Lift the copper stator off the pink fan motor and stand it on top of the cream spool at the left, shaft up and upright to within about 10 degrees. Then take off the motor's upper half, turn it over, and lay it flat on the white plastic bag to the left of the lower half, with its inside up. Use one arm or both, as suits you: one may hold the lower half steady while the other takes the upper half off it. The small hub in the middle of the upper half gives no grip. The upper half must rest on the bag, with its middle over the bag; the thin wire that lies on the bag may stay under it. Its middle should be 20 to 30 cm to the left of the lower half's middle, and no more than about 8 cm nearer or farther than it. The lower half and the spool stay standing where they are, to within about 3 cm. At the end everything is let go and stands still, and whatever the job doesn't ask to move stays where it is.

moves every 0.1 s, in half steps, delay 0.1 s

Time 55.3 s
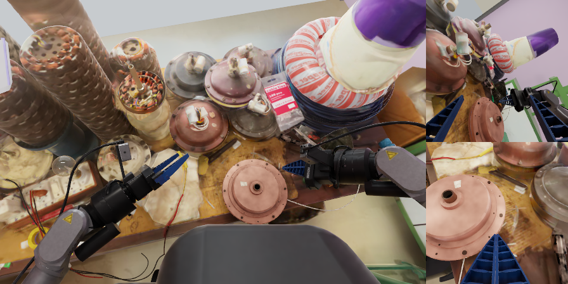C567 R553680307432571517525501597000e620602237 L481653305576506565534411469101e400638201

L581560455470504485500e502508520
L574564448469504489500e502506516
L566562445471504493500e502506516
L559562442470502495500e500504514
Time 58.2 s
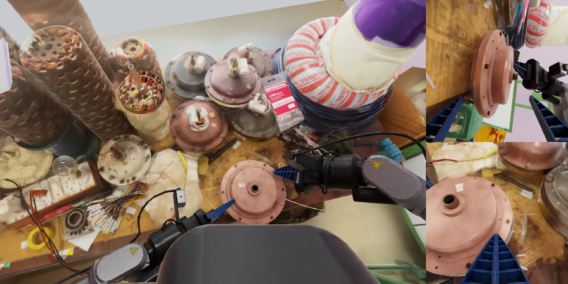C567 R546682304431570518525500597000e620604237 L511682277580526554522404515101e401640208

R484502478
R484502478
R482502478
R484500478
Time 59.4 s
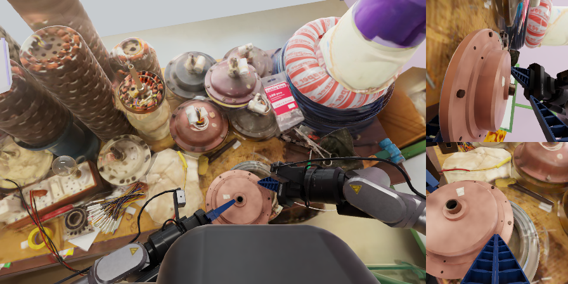C567 R533681295431570517525501597000e621601237 L511682277580526554522404515101e401640208

R547466509
R565448515
R576444520
R574446518
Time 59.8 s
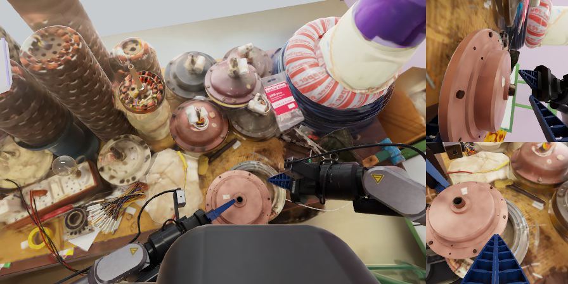C567 R540674296430570516524501597000e622595235 L511682277580526554522404515101e401640208

R557460512
R541474509
R522488502
R514496504
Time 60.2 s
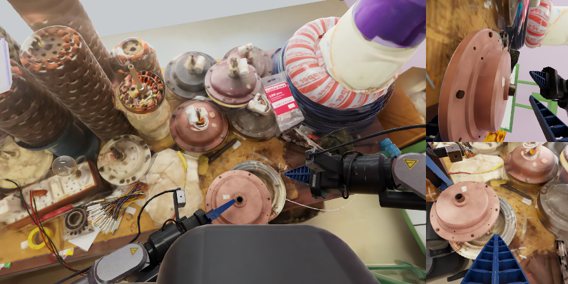C567 R550666298431570517524501597000e623586232 L511682277580526554522404515101e401640208

R508500501
R508498503
R506498503
R506498503
R506498501
hold
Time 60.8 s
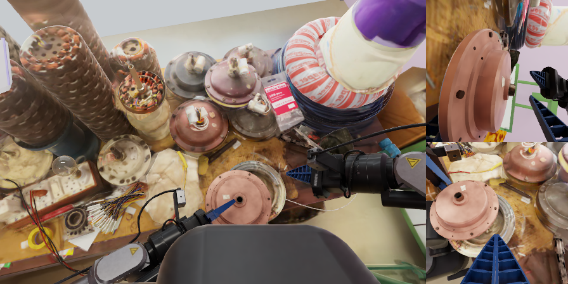C567 R551665298431571517525501597000e623585232 L511682277580526554522404515101e401640208

hold
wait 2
L498500496502496498493
L495500491503492494493
L493490491506490487484
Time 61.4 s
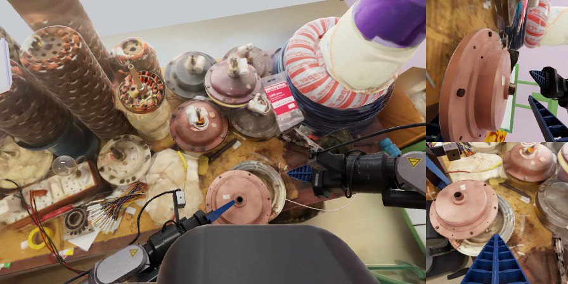C567 R551665298432571517525501597000e623585232 L511682276580525555521403514097e404641203

L491480493510490483487
L486474498512492481482
L486470500512496479488
L491468505512496481483
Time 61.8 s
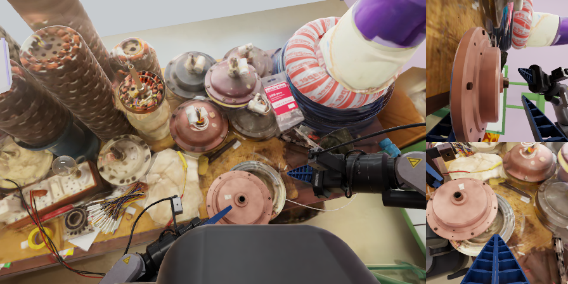C567 R551665298432571517525501597000e623585232 L510678274580511559509401506075e419644184

L497466506512496483488
L503462508512498483483
L505464509510498485488
L509464511509500487483
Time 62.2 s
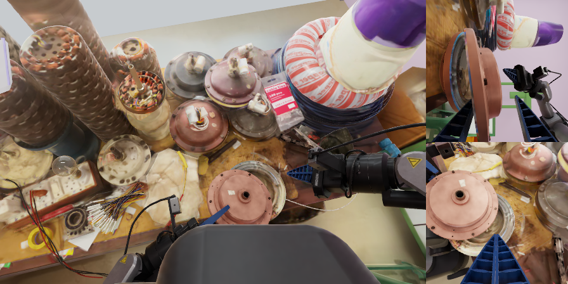C567 R551665298432571517525501597000e623585232 L510672274580496560497400498055e428645180

L513466513509500487488
L511472513507500491488
L509478511505498492493
L505486507504498496461
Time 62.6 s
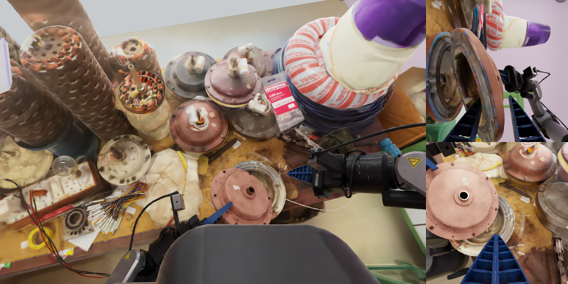C567 R551665298432571517525501597000e623585232 L512667276579488560490401493037e431647182

L502490502502500498464e491502507
L500492500502500498469e487500507
L502492500500500498469
L502494500500500498469
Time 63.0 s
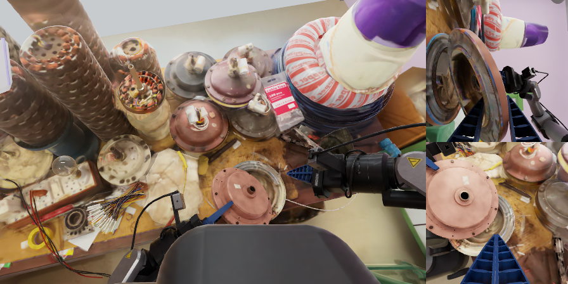C567 R551665298432571517525501597000e623585232 L512666277579487560490401492031e430647182

L500478500
L500464500
L496452502504506504490
L492448503503510508490
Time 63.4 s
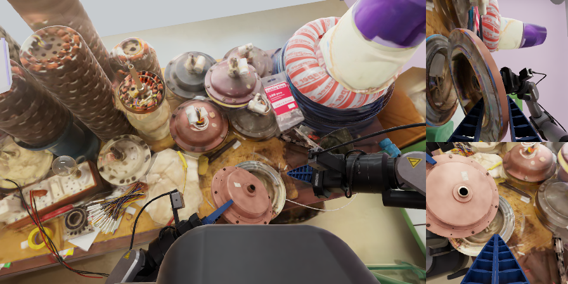C567 R551665298432571517525501597000e623585232 L512662277579488560490401493031e427646183

L481454508506516519490
L475464507507520527490
L471470511509522529490
L471468509509524529490
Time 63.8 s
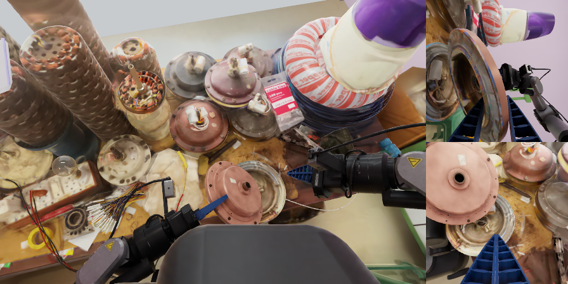C567 R551665298432571517525501597000e623585232 L507656279586500551505400491031e407640194

L471470511509524529490
L471470511509524529490
L471470511509522531490
L468472513509522531490
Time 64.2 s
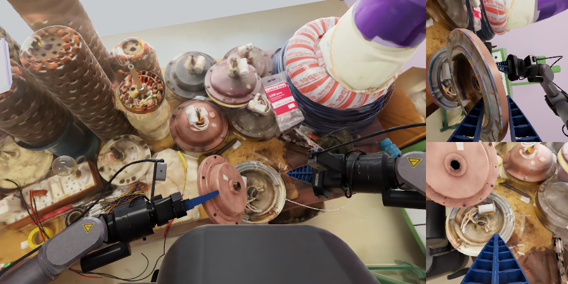C567 R551665298432571517525501597000e623585232 L500651281592517536523404486031e387624215

L468472513509522529490
L466470516509522529490
L468470519509522529490
L465472522509520529490
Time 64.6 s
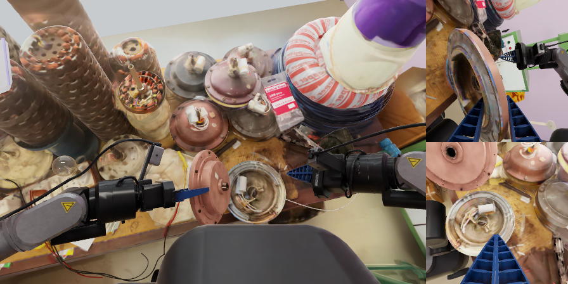C567 R551665298432571517525501597000e623585232 L493646282591536520541412477031e380604229

L465470522509520529490
L465468522509520529490
L467466525511520529490
L467466525511518527490
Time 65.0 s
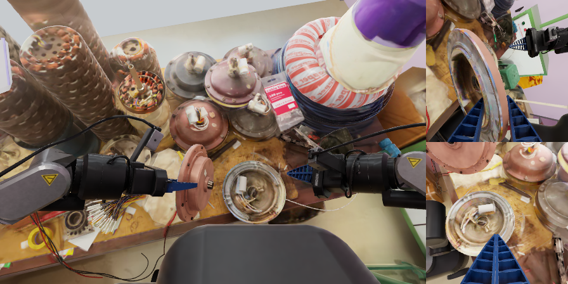C567 R551665298432571517525501597000e623585232 L486642284583556508555424466031e380593236

L476472521508514521490
L482478516506512515490
L495486511523522507490
L503492508540534500490
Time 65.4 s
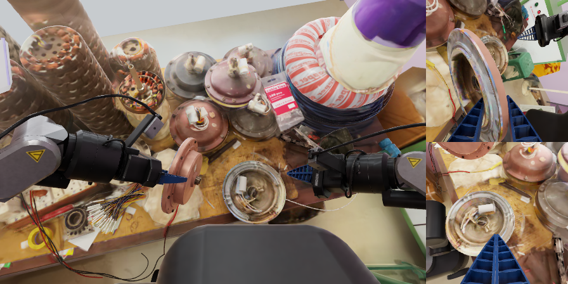C567 R551665298432571517525501597000e623585232 L480638287574568502560435453031e382589242

L506492505556550500490
L504492502568562501490
L506490505570564500490
L506492503570564500490e500510498
